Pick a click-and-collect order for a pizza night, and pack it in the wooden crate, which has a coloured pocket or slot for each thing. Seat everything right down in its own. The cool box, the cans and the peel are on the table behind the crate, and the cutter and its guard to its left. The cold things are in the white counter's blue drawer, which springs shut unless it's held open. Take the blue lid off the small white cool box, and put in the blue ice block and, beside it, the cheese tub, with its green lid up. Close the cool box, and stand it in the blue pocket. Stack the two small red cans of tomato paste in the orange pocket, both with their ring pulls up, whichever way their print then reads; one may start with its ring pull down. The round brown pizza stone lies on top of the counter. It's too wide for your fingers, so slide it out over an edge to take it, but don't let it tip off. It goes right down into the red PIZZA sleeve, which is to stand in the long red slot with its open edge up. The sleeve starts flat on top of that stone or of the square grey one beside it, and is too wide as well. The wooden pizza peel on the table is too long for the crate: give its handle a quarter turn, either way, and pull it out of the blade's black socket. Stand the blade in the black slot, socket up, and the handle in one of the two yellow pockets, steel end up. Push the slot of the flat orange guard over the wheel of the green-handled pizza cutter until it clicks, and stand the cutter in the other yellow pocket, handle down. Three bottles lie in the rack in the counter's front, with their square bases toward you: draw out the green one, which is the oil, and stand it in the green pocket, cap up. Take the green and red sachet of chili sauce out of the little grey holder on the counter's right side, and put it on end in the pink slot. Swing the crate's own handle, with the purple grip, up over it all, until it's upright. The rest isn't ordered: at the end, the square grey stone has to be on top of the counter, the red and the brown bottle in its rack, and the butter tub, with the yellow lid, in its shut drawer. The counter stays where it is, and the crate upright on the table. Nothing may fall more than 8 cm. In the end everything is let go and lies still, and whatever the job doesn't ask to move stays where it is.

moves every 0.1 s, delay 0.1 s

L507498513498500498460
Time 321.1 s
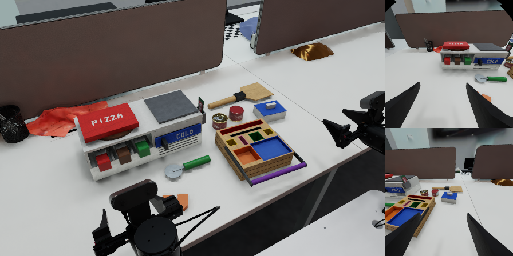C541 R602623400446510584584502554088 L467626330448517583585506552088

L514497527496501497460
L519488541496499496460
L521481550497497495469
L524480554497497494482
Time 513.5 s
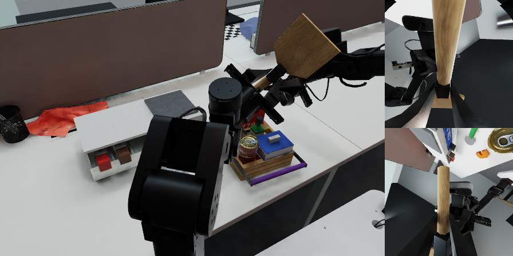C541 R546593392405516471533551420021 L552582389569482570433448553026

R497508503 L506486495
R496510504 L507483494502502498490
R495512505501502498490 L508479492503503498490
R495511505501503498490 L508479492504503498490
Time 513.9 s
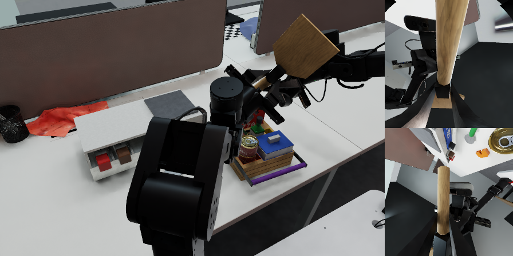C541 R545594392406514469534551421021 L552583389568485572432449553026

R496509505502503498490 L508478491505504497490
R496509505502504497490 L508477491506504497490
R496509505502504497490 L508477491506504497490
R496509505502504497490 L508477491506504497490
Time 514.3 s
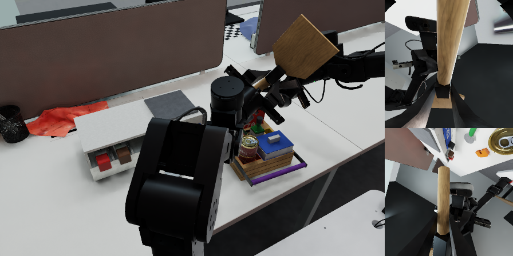C541 R545595392406514469534551421021 L552583389567486572432449553026

R496509505502504497490 L508477491506504497490
R496509505502504497490 L508477491506504497490
R496509505502504497490 L508477491506504497490
R496509505502504497490 L509477491506505497490
R498506503502504497490 L507481493506505497490
R500503502502504498490 L505484494506505497490
R500501502501504498490 L504486494506504497490
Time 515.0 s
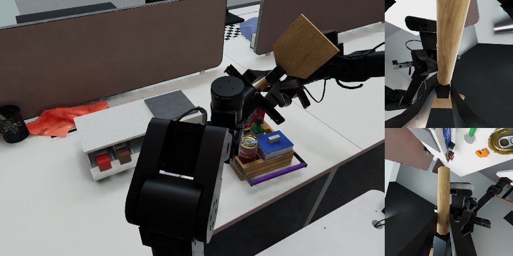C541 R545594392406514469534551421021 L552583389568485572432449553026

R501500501501503498490 L502489496505503498490
R501499500500502498490 L501492497504503498490
R502497500501502498490 L499496499503502498490
R502496499 L498498500502501498490
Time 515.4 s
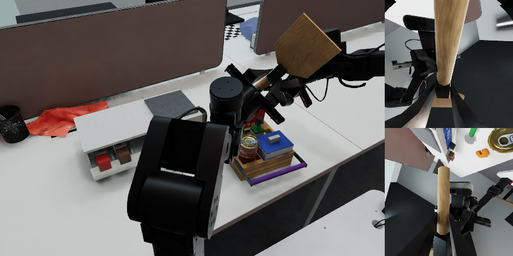C541 R546593392406516471533551420021 L553582389570482569433448553026

R502497499 L499498500
hold
hold
hold
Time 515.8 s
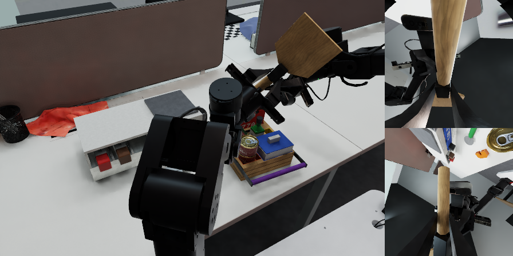C541 R546593391406517472533550420021 L553582388570480568433448553026

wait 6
R500498500501500500514
R500498500501500500511
R500498501501501500507
R500499512503506500500 L504504498
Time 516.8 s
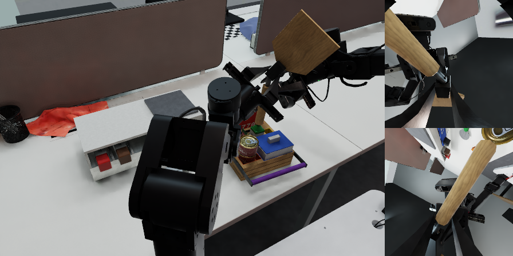C541 R546593388407516466537548421032 L551580389568478570431448551026

R500499513503506500500 L505505498498503501490
R500499509502504500500 L504505498498503501490
R500500505503498498500 L503504498497507503490
R500499502505493496500 L501503499495511505490
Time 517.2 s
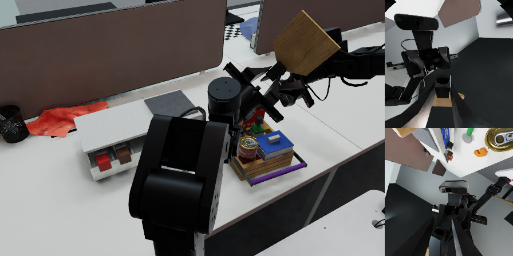C541 R546592391406517470535552422031 L552581388571480567434448554026

R501503499504489495500 L501502499494514507490
R502506496503487494500 L502503499494515507490
R503506496503487494500 L502504498494515508490
R503505495502487494500 L502506498494515508490
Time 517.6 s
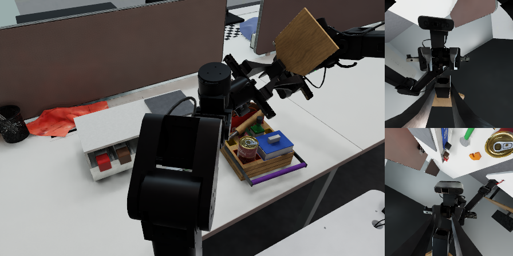C541 R546592392412525460547554430031 L552580389582488557447447566026

R504505494502486494500 L502506498494515508490
R504504494502486495500 L502506498494515507490
R504504494500491497500 L502506497495510505490
R504503494499496498500 L501506497497505502490
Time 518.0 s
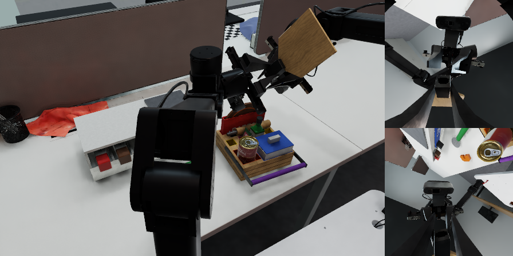C541 R546592391421532448560553441031 L552580389591499542463448577026

R502501497 L501504498
L500502499
R500502499
R501502499
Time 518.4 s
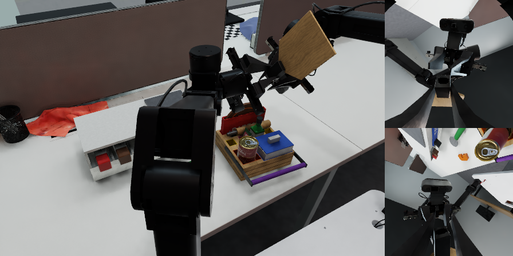C541 R547592391422533447562553442031 L552581388592500540466449579026

hold
hold
hold
hold
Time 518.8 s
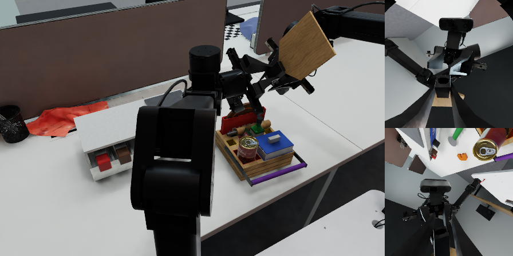C541 R547593390422533446562552442031 L552581388592500539466449579026

R500500500500500501468
R500500500500500501468
R499500500500500501483
R500499500
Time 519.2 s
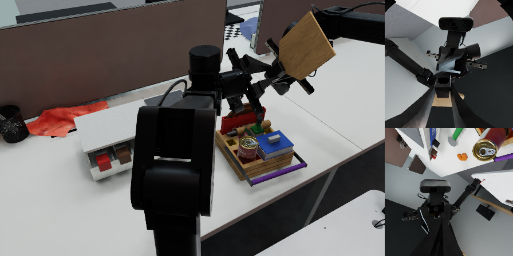C541 R547593390422533446562552442000 L552581388592500539466449579026

hold
hold
hold
hold
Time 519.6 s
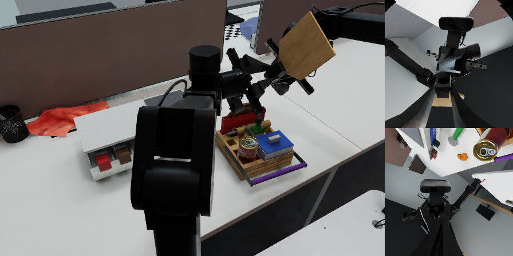C541 R547593390422532446562552442000 L552581388592500539466449579026

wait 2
R500499500498505502500 L500500500502495498490
R500499501497509504500 L500499500504489495490
R498496503497511505500 L500496501506486493490
R497496505496512505500 L499490501507485492490
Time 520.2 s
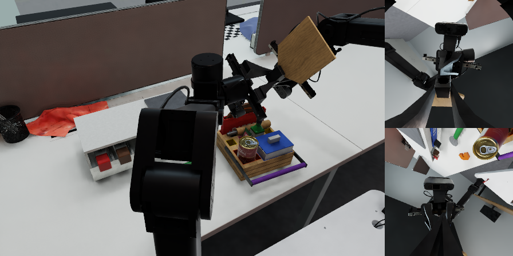C541 R547594390417528452555552435000 L553584388588496548457449574026

R497497505496513505500 L498490501507484492490
R497496505496513505500 L497492501507484492490
R496496506496513505500 L497492501507484492490
R496496507496514505500 L496492501507484492490
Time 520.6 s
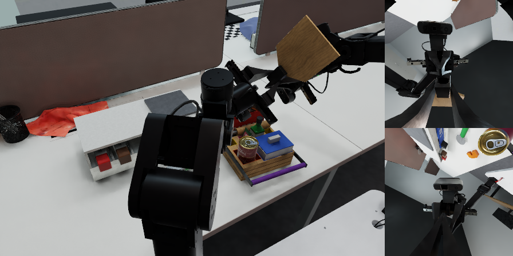C541 R548593390409520464541551424000 L553584388577486563441448561026

R496496506498510503500 L496491501506489495490
R496495506500505502500 L496491501504495497490
R497498504 L497493500502498498490
R498500503 L498495499
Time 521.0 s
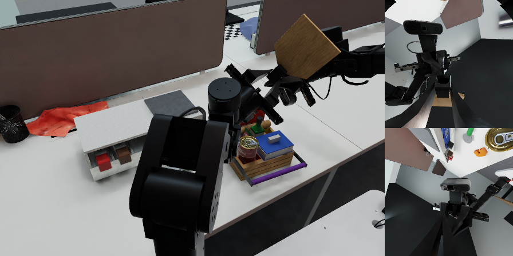C541 R547592391406516470534550421000 L553583389571481568434448554026

R498501503 L498495500
R498501503 L498495500
R498501503 L499496499
R499501502 L499497499
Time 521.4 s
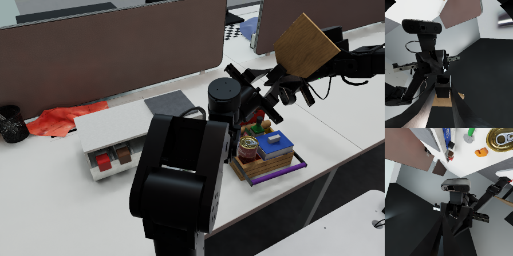C541 R547592391406516470534551421000 L552582389570480569433448553026

hold
hold
hold
R499502501 L501499500
R498503501 L502497499
